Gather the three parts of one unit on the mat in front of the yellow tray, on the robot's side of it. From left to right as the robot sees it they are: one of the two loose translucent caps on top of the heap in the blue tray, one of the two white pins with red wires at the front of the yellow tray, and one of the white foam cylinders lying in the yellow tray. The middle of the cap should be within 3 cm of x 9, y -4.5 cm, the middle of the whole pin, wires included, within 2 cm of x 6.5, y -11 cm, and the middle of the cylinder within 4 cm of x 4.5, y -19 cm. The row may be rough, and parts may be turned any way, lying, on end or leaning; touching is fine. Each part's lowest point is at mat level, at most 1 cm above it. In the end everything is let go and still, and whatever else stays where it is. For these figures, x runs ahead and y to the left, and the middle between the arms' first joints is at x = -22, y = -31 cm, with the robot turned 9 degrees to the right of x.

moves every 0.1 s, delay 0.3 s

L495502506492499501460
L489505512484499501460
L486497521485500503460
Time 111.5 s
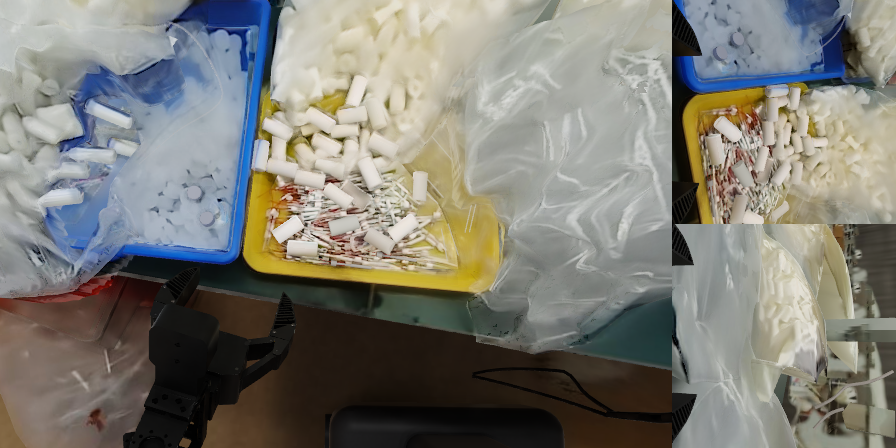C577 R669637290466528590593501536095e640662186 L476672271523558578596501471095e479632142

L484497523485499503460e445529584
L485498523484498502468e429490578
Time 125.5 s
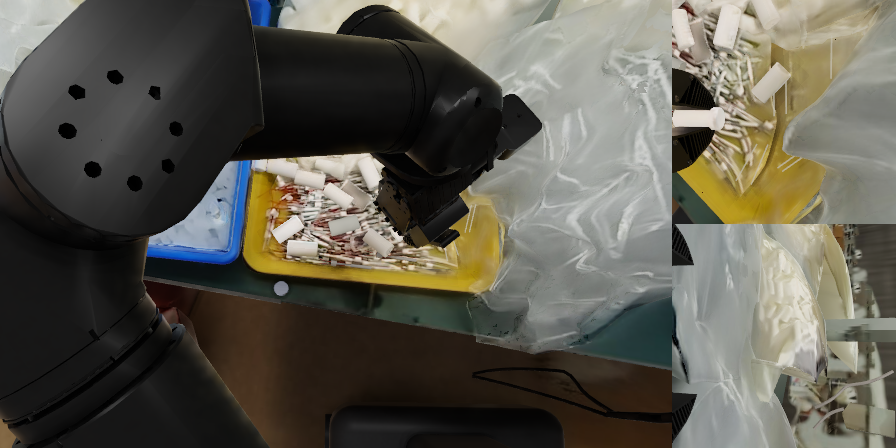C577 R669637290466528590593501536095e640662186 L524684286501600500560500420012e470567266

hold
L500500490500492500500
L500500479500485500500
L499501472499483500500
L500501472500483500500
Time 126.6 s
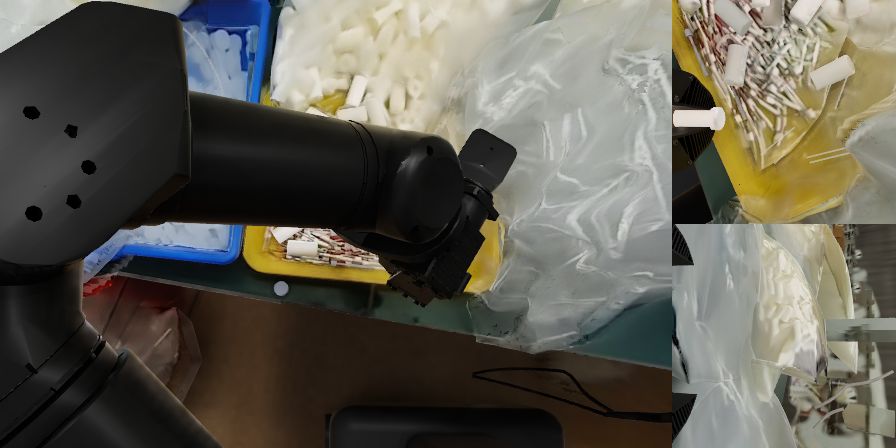C577 R669637290466528590593501536095e640662186 L524685270500600501586501449012e461569261

L500514494500496499500
L499515490499496500500
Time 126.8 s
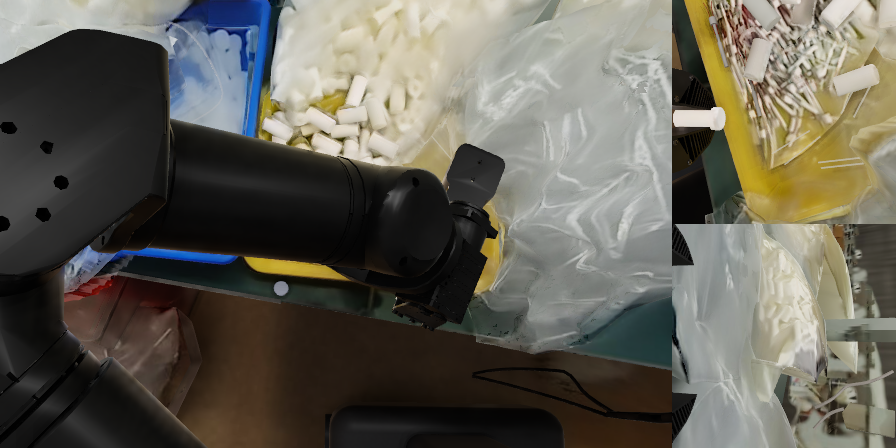C577 R669637290466528590593501536095e640662186 L524685265500600501591501458012e458571260

L500512493499497500500
L500510496
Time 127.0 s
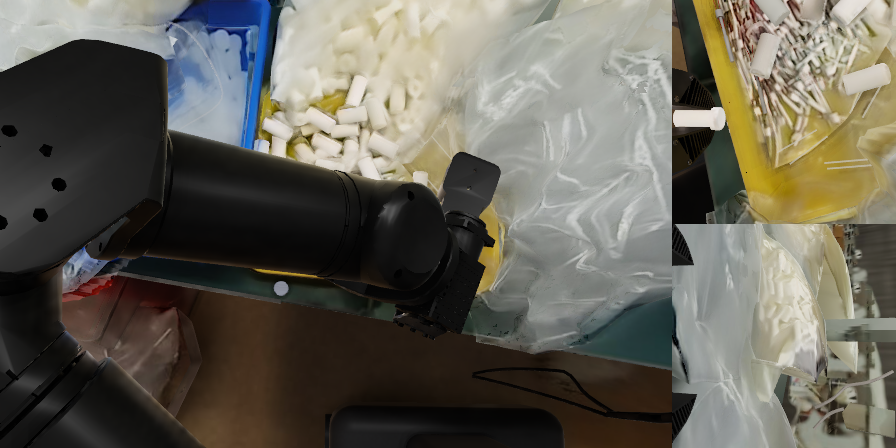C577 R669637290466528590593501536095e640662186 L524687264501600501592500461012e458572260

L500509498
L501508500
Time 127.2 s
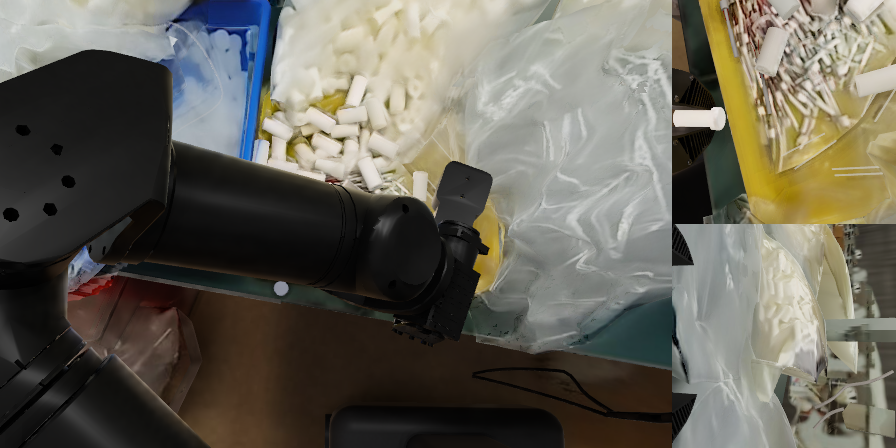C577 R669637290466528590593501536095e640662186 L524690263501600501593500463012e457574260

L501507499
L500506500
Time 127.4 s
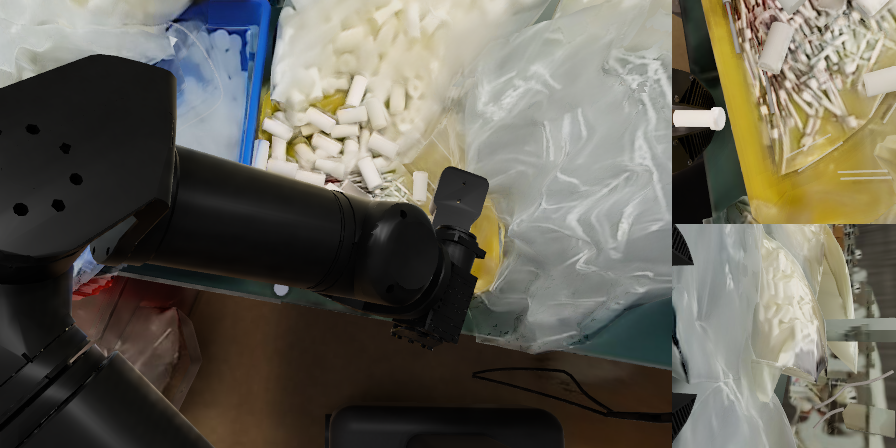C577 R669637290466528590593501536095e640662186 L523692262501600500593500464012e457576261

L500506500
L500506500
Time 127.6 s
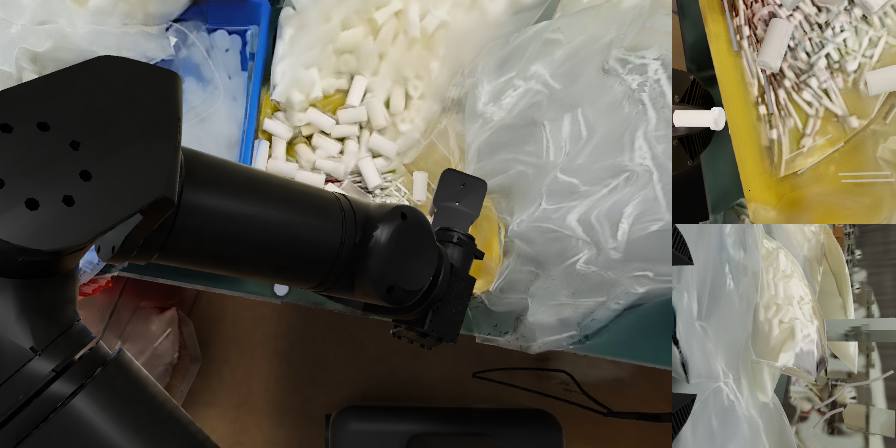C577 R669637290466528590593501536095e640662186 L524693262501600500593500464012e458577261

L501505499
L501503499
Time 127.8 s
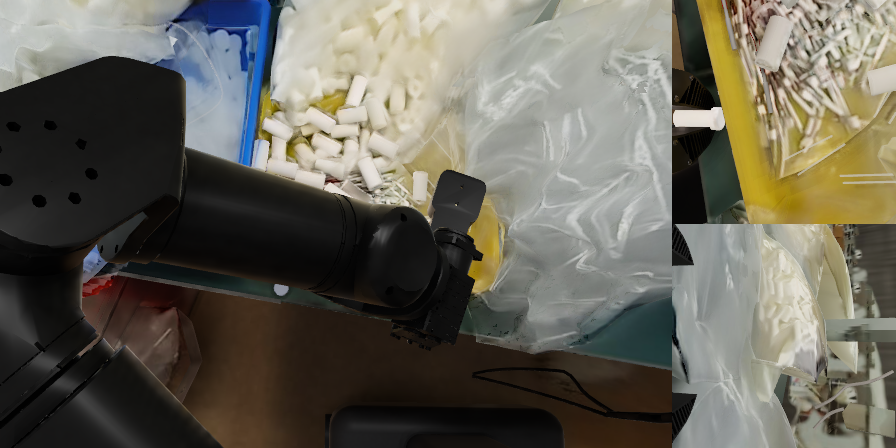C577 R669637290466528590593501536095e640662186 L524694262501600500593500464012e458577262

hold
hold
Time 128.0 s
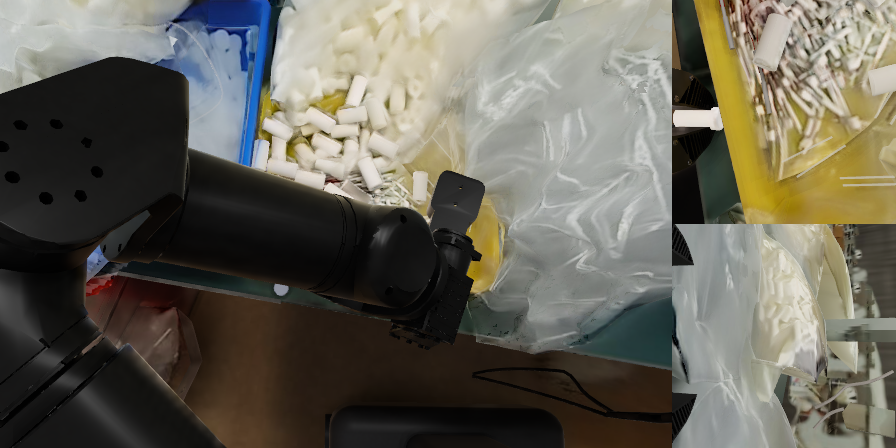C577 R669637290466528590593501536095e640662186 L524695262501600500593500464012e458578262

hold
L500500500500500500514
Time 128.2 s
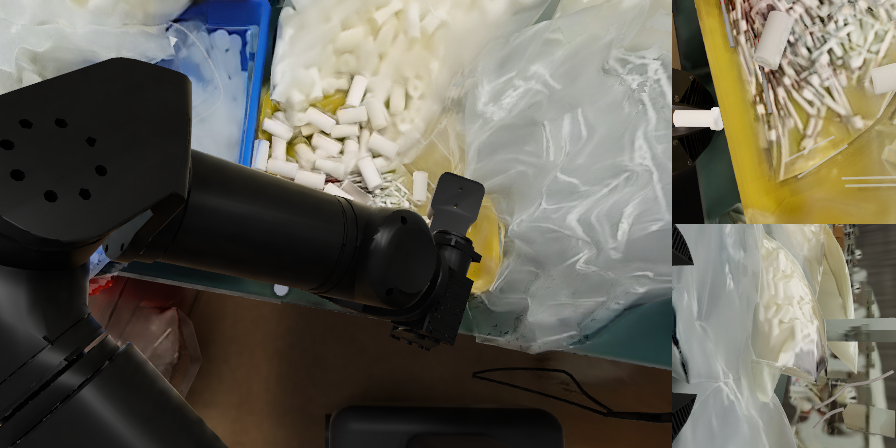C577 R669637290466528590593501536095e640662186 L524696262501600500593500464012e458578262

L500499500500500500514
L500485501500500500511
L499470501500500500505
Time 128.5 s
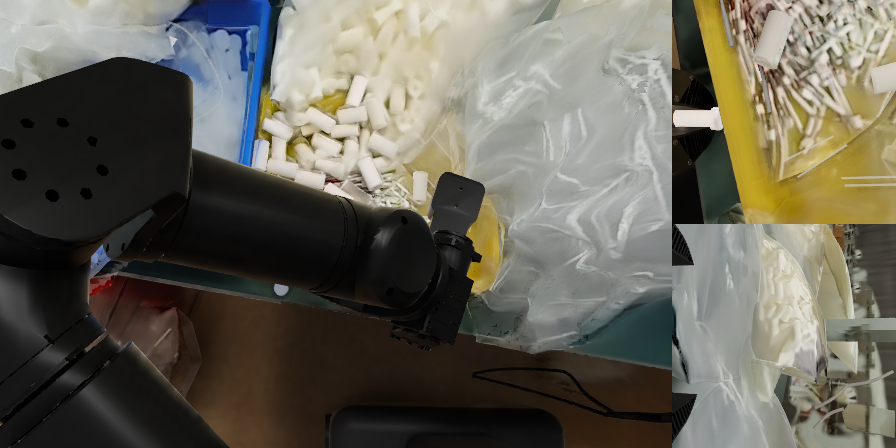C577 R669637290466528590593501536095e640662186 L524696262501600500593500464013e459578262

L488467513499496501500
L475472522496492501500
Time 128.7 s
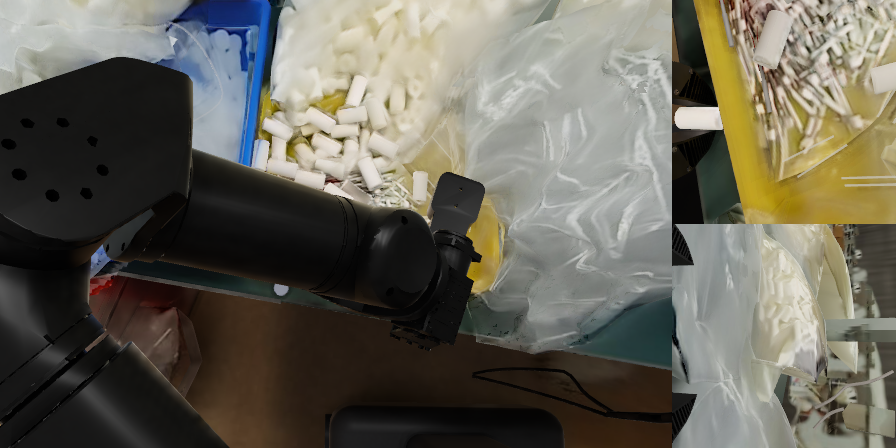C577 R669637290466528590593501536095e640662186 L524695261500600500593499464022e458577262

L469483528496490501500
L471492526496491501500
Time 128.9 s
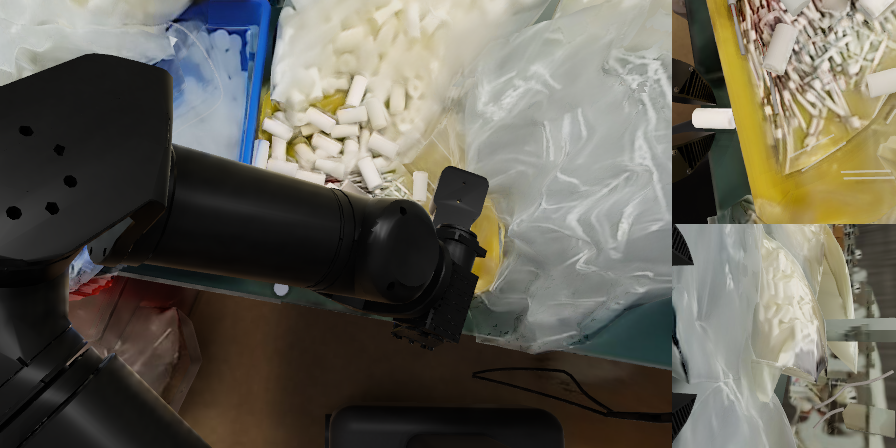C577 R669637290466528590593501536095e640662186 L523689261500600498594499465024e456574259

L474496521496492502500
L484497514498495501500
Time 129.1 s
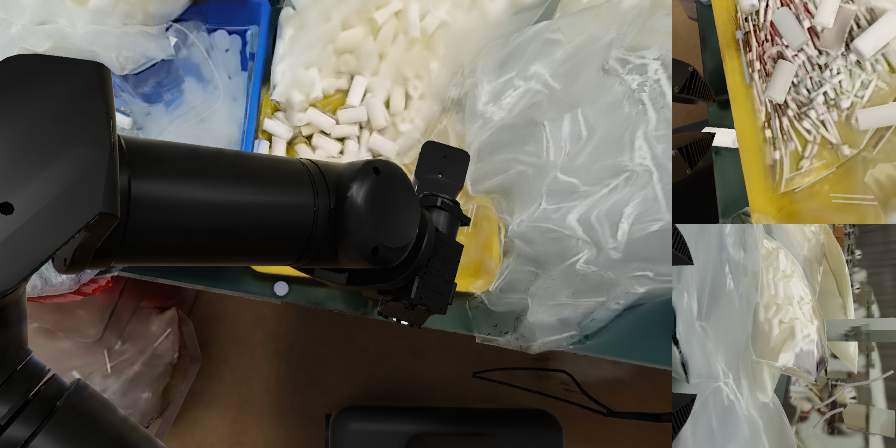C577 R669637290466528590593501536095e640662186 L517684266499600495595499470024e453571255

L487498511499496500500
L487498509498496500500
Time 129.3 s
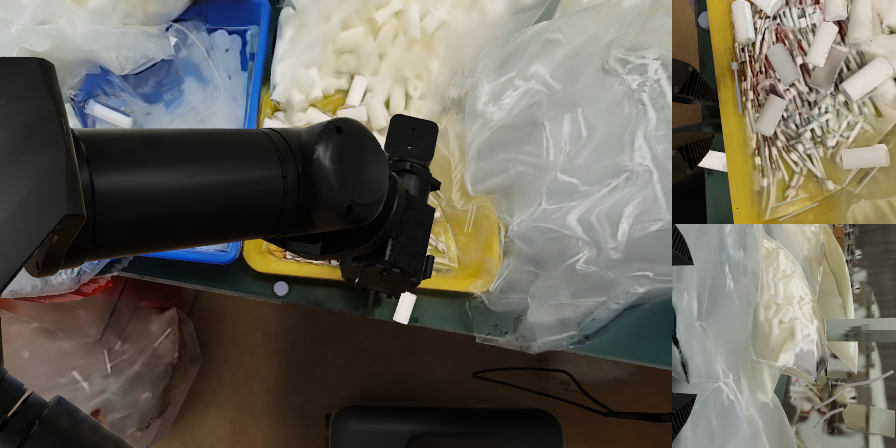C577 R669637290466528590593501536095e640662186 L512683270499600491597499476024e451570253

L487498511498495501500
L490498509498496501500
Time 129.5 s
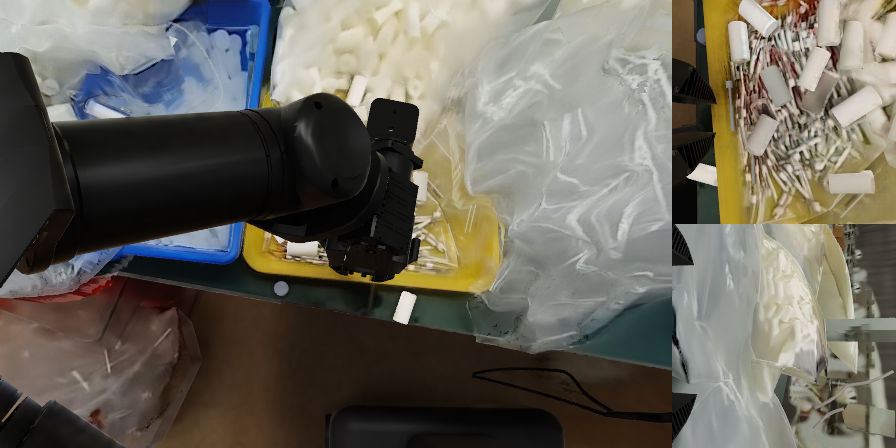C577 R669637290466528590593501536095e640662186 L509683273498599490598499479024e450570252

L491499507499497500500
L493499505499498500500e496504498
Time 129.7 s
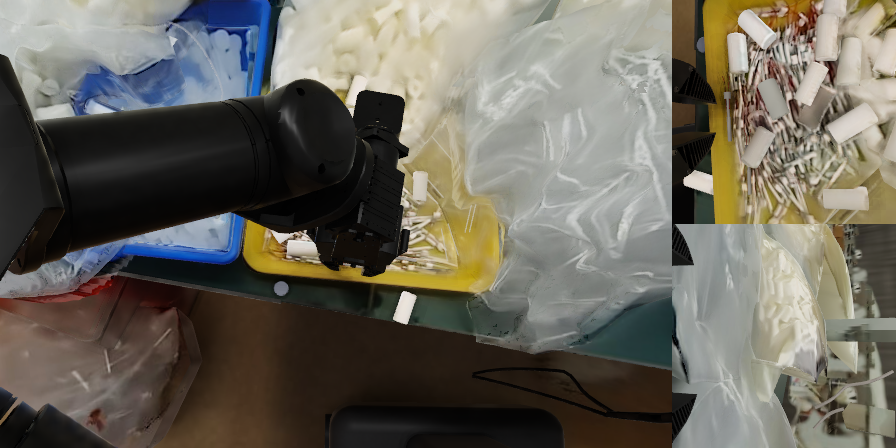C577 R669637290466528590593501536095e640662186 L506682274498599488598499482024e450570252

L495499504
L496499504499499500500
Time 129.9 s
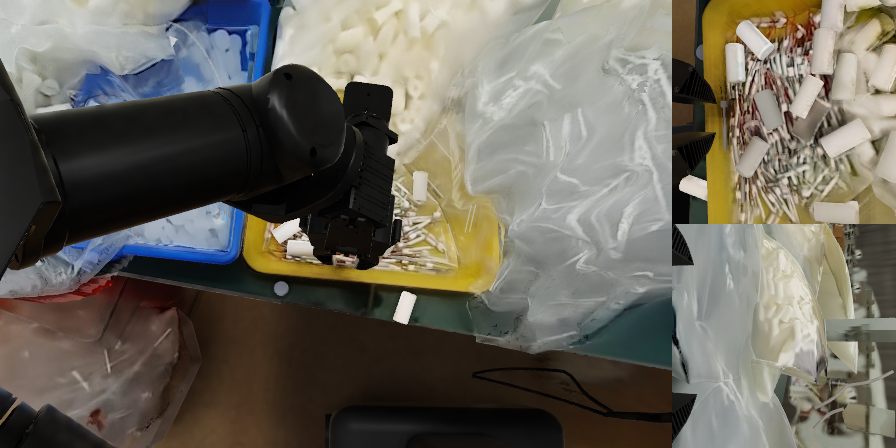C577 R669637290466528590593501536095e640662186 L504682276498599487599500484024e450570252

L496499503
L496499503499498500500
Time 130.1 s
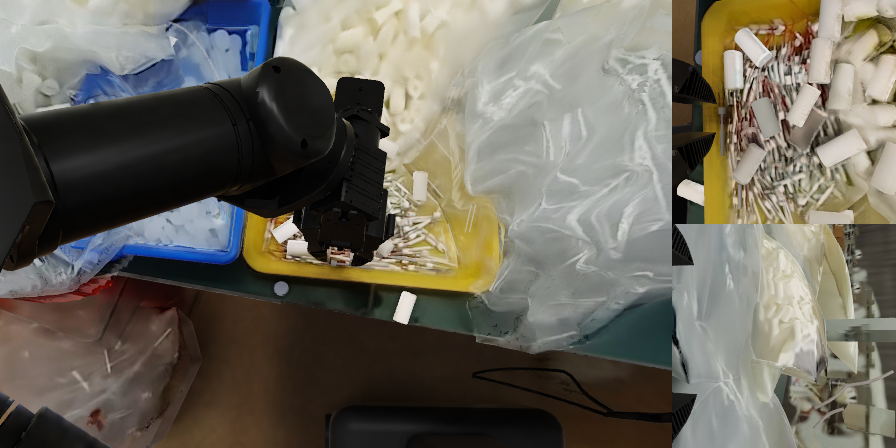C577 R669637290466528590593501536095e640662186 L503682277498599487599500485024e449571251

L496499503
L497499502
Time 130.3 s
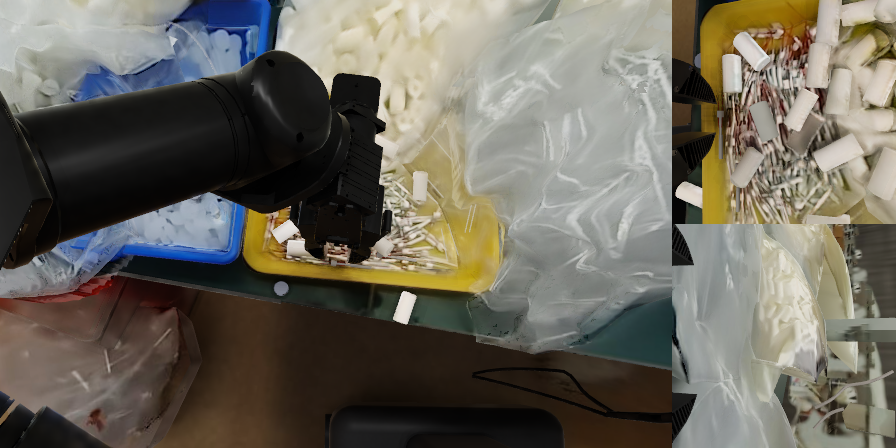C577 R669637290466528590593501536095e640662186 L502682278498599486599500486024e449571251

hold
hold
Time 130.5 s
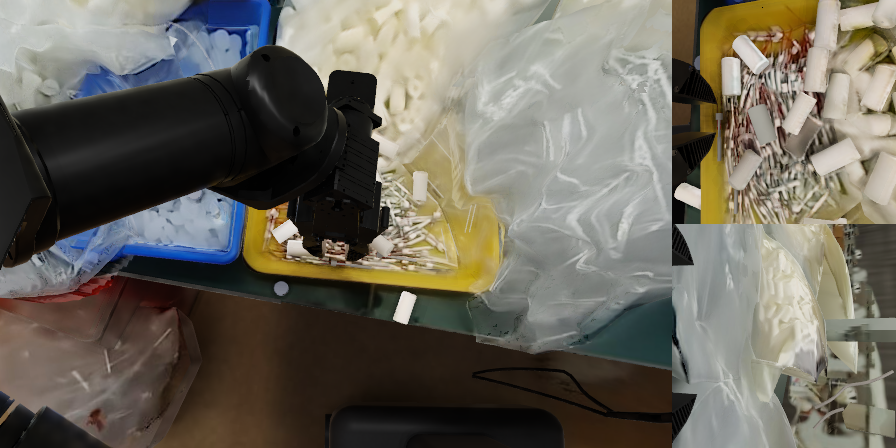C577 R669637290466528590593501536095e640662186 L501682278498599485599500487024e449571251

hold
hold
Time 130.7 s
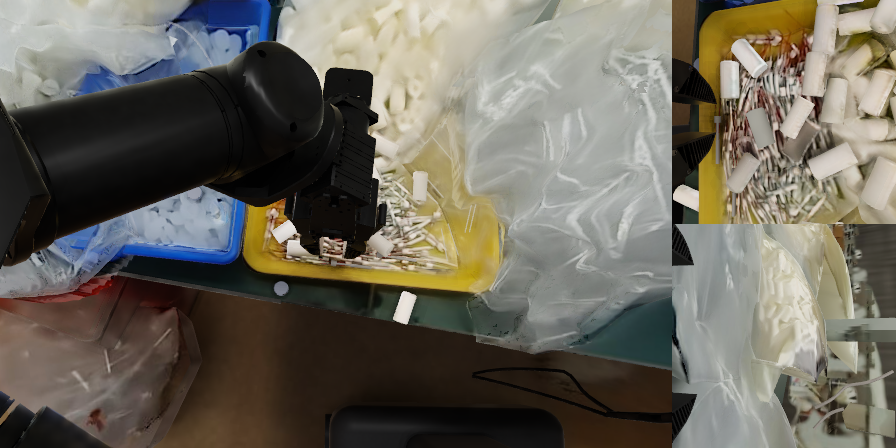C577 R669637290466528590593501536095e640662186 L501682279498599485599500487024e449571251

L500508499500499500492
L500515499500499500492
L501517498499499500493
L501513499
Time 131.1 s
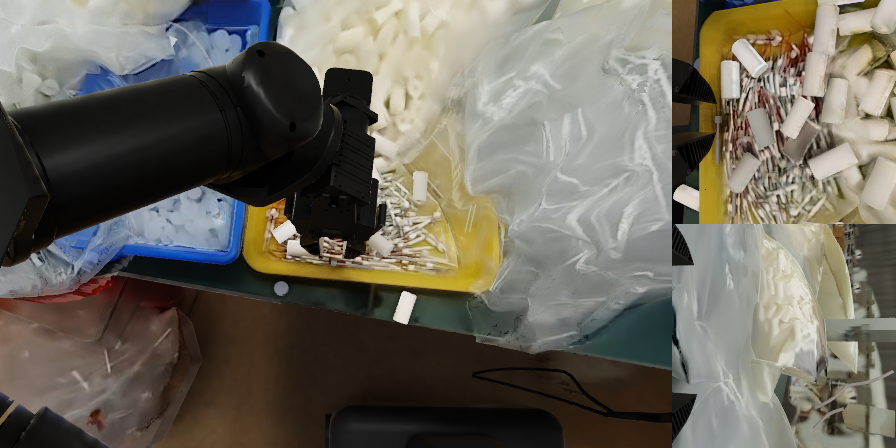C577 R669637290466528590593501536095e640662186 L501682279499599485599500488024e449571252

L501510499
L501508500
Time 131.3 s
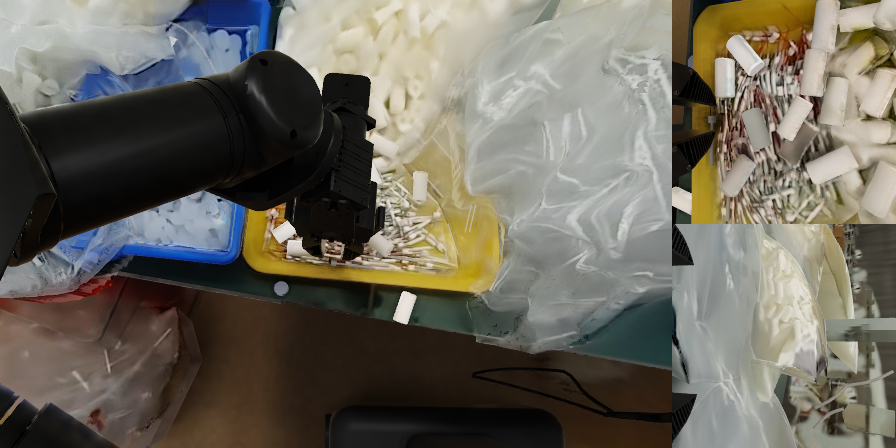C577 R669637290466528590593501536095e640662186 L501685279499599485599499489019e449573252

L501507500
L501506501
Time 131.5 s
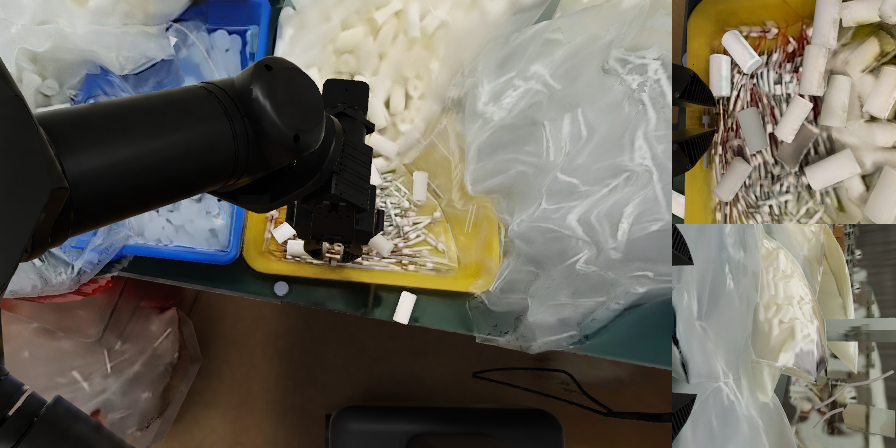C577 R669637290466528590593501536095e640662186 L501687278499599485599500489018e450574253

L501505500
L501504500
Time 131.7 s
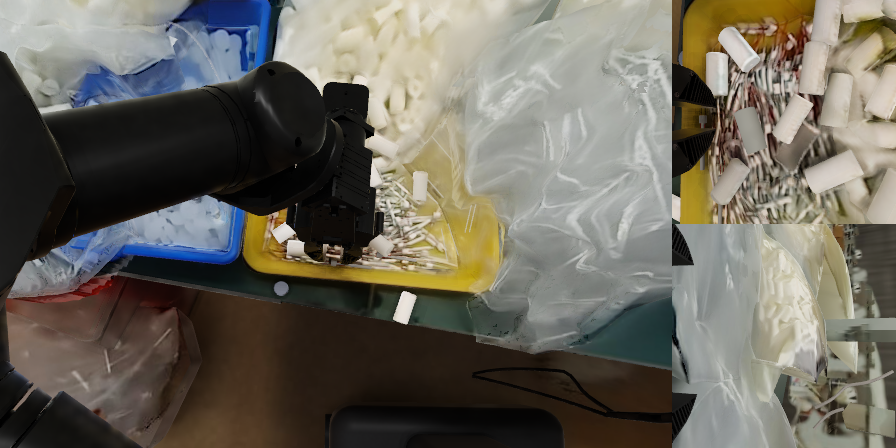C577 R669637290466528590593501536095e640662186 L501689278499599485599500489018e450574254

L501505499
L501504499
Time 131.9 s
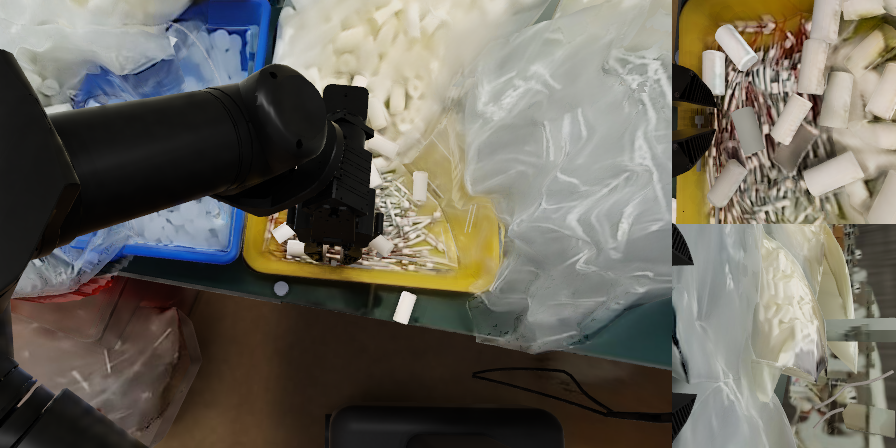C577 R669637290466528590593501536095e640662186 L501690278499599485599500489018e450575254

L501502499
hold
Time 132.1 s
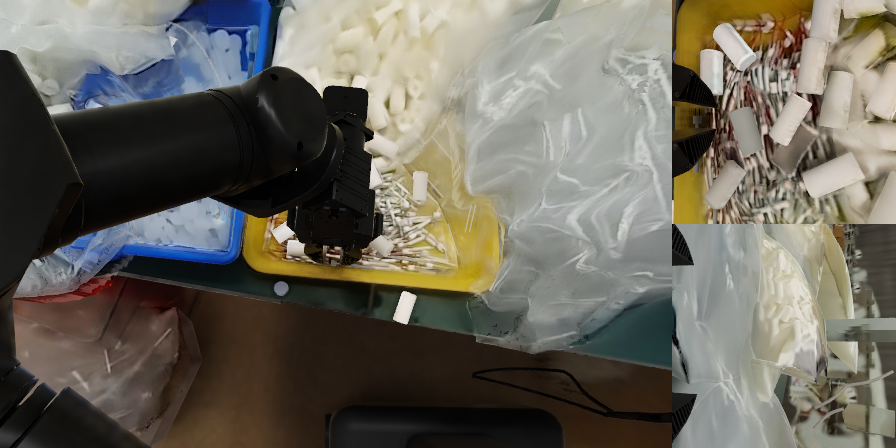C577 R669637290466528590593501536095e640662186 L501691278499599485599500489018e450575254

hold
hold
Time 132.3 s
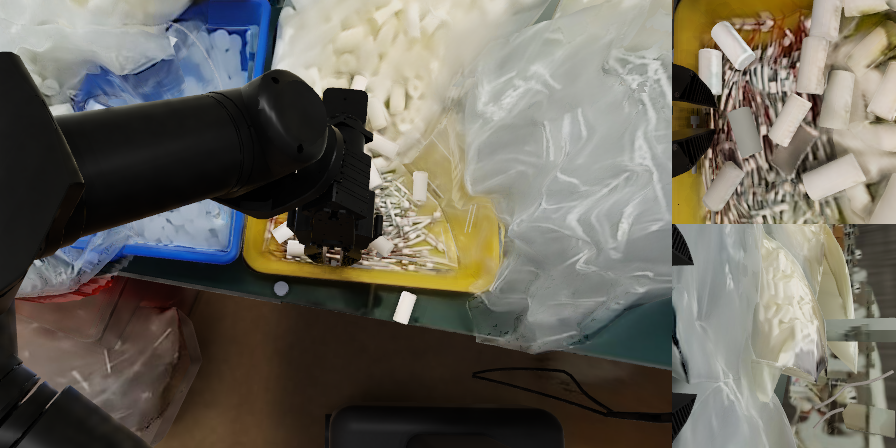C577 R669637290466528590593501536095e640662186 L501691278499599485599500489018e450576254

L500500500500500500489
L500500500500500500489
L499501500500500501492
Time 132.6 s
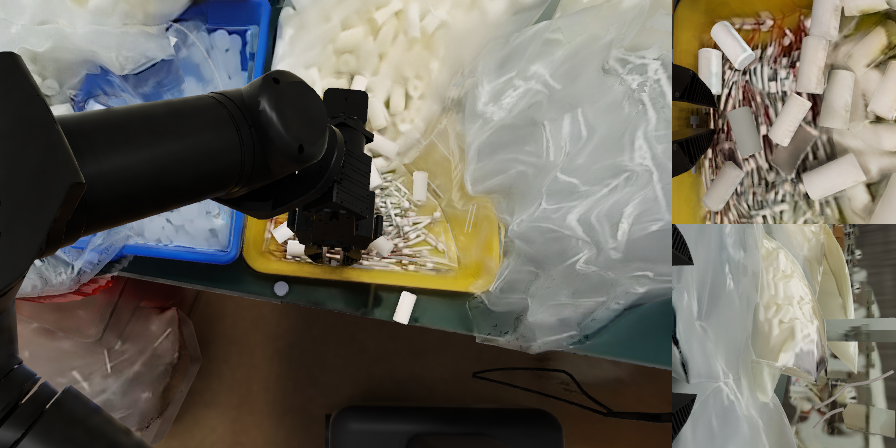C577 R669637290466528590593501536095e640662186 L501691278499599485599500489018e450576254

hold
L499490501
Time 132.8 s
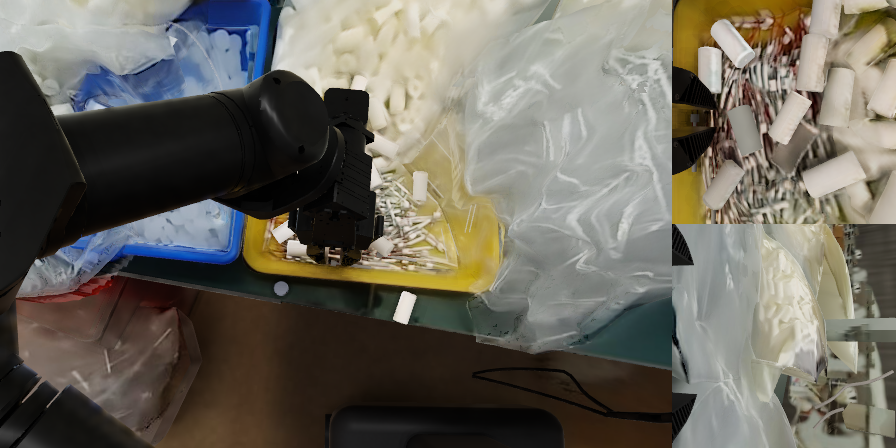C577 R669637290466528590593501536095e640662186 L501691278499599485599499489012e450576255

L500479502
L499483504
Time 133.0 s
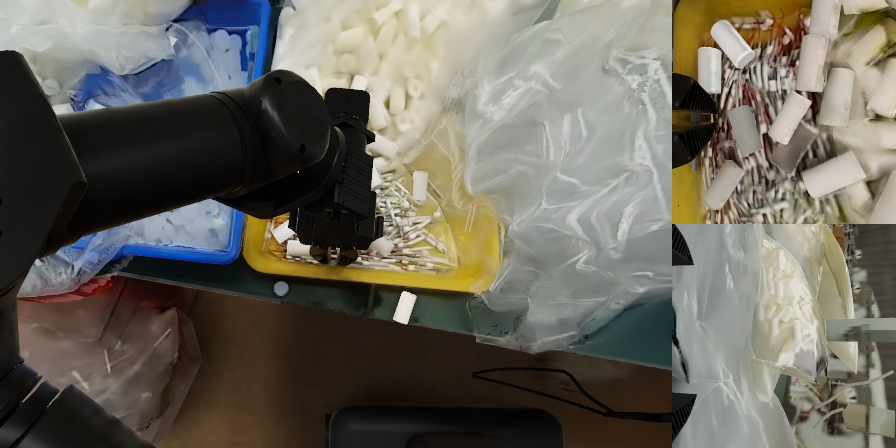C577 R669637290466528590593501536095e640662186 L501691278498599485599500489007e450576255

L499493503501500500507
hold
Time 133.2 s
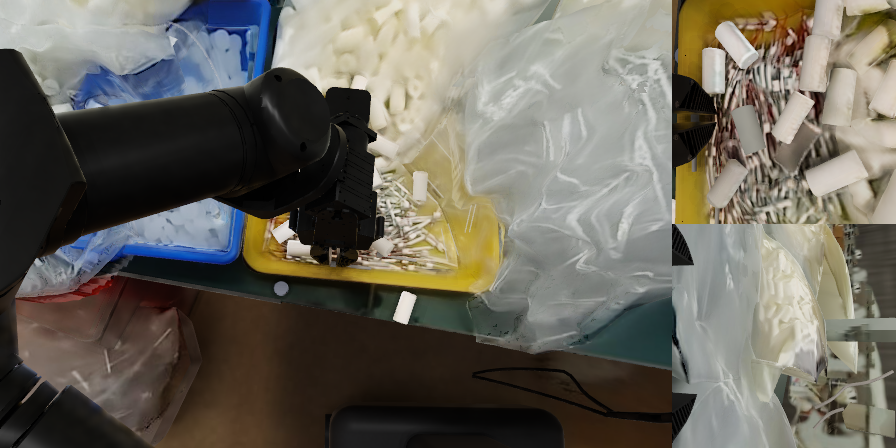C577 R669637290466528590593501536095e640662186 L501689278498599484599500489006e450575254

hold
hold
